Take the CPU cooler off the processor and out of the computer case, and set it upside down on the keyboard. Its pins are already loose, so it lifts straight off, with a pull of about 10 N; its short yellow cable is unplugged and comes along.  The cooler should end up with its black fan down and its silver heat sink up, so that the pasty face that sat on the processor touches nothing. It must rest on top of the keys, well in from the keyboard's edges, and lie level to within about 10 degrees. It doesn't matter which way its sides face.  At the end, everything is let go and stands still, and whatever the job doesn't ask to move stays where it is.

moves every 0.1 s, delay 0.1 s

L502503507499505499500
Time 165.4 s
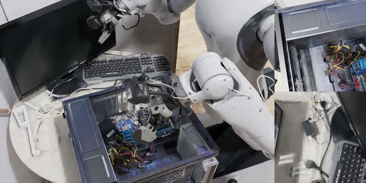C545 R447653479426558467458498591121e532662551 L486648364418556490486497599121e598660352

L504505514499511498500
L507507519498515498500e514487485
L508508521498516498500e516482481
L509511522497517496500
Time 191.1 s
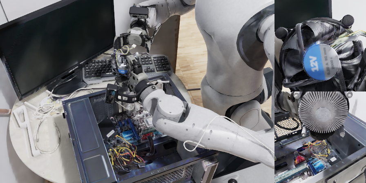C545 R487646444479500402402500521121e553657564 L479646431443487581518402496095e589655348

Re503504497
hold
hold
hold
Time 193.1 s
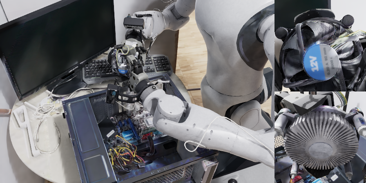C545 R482645424479500402402500521117e542668547 L480646431444486581517402496095e589656348

R500500492
R500500493
R500500494
R500500497500500500460
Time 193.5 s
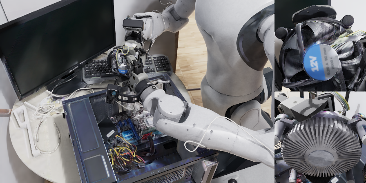C545 R482645421479500402402500521117e540669545 L480646431444486581517402496095e589656348

R500500499500500500460
R501501499500499500460
R501501499500499500460
R500501499501500500460
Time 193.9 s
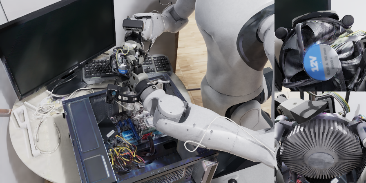C545 R482645421479499402402500521097e540670544 L480646431444487581518402496095e589656348

R501501500501500500460
hold
hold
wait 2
L500500500500501500524
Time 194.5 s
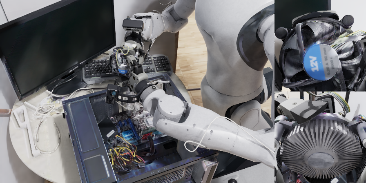C545 R482645421479500402402500521097e540670544 L480646431444487581518402496095e589656348

L500500500500501500524
L499501500500500500520
L499502499500499499505
L499502499
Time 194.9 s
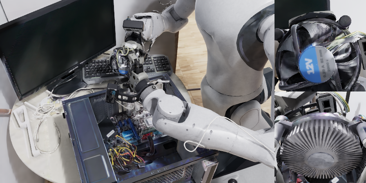C545 R482646421479500402402500521097e540669544 L480645431444486582518402495117e589656348

hold
hold
R501499509 L506503486
R503499519 L513504472
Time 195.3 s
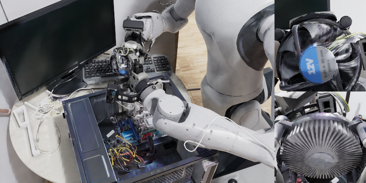C545 R482645421479500402402500521097e540669545 L480646430444486582517402495118e590656348

R502500516 L510503476
R501502521506500499490 L510503478
R500501530511500498490 L514502473
R498500529510501499490 L511504473
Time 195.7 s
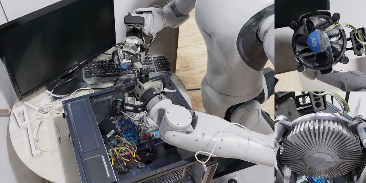C545 R483646430480506402402501520097e542665552 L485647420444486582517402495118e596652344

R498501529513500498490 L509503479
R498503534517500497490 L510503480
R496499525512501500490 L506502486
R497500524512500499490 L501502494e503502502
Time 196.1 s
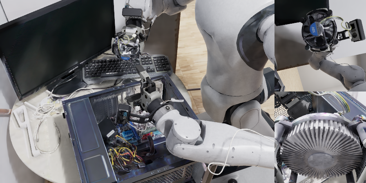C545 R483646442480524405402501521097e540655563 L489648411444486582517402495118e601648341

R498502531516500497490 L501499500e501504503
R494501537519501498490
R495503537520500498490
R495506537520500498490
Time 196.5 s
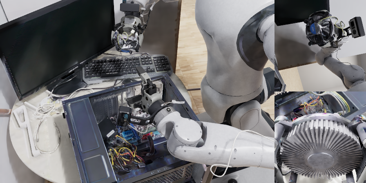C545 R483648454483547413402502520097e537643571 L489648411444486581517402495118e602648341

R494506538519501498490
R495504524511501499490
R496507523511500499490
R498513530515500497490
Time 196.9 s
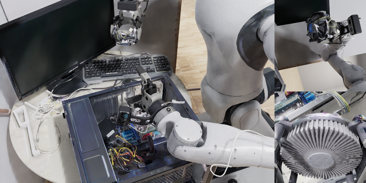C545 R482651466485565426402500520097e536631576 L489648411444486582517402495118e602648341

R496510525512501498490e499489503
R498512524511501498490e501492503
R499515528513500497490
R498515527512500497490
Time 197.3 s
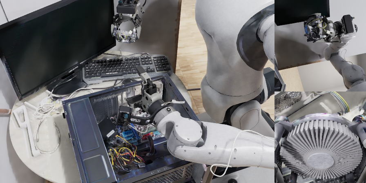C545 R481656477487578439402500520097e536626577 L489648411444486582517402495118e602649341

R498517526511501498490
R500521528512501498490
R500522528512500497490e503489503
R500523527512500497490e501484504
